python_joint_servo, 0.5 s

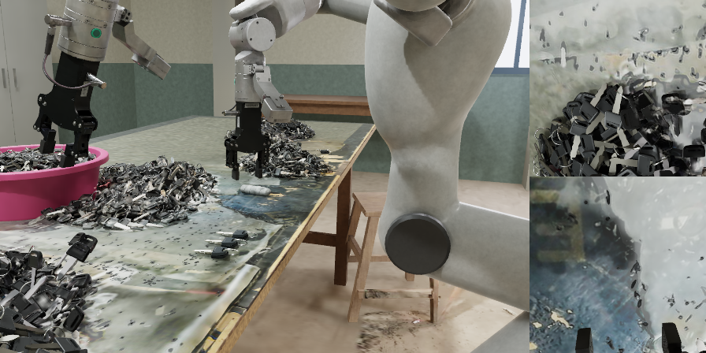R joints 104 18 -112 -106 23 34 64, 328 -3 86, 2 1 -100, 68 74 2, 43. L joints -127 71 129 -104 -9 18 -62, 461 354 178, 38 -1 -93, -91 19 -37, 36. Camera -18 879 294, 32 -92 -23, -94 -33 1
right.servo_j([1.816, 0.310, -1.956, -1.842, 0.403, 0.587, 1.111])
right.gripper.move(0.043)
left.servo_j([-2.214, 1.231, 2.255, -1.807, -0.160, 0.307, -1.089])
left.gripper.move(0.036)

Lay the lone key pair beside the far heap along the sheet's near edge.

right.servo_j([1.872, 0.509, -2.016, -1.915, 0.524, 0.826, 1.049])
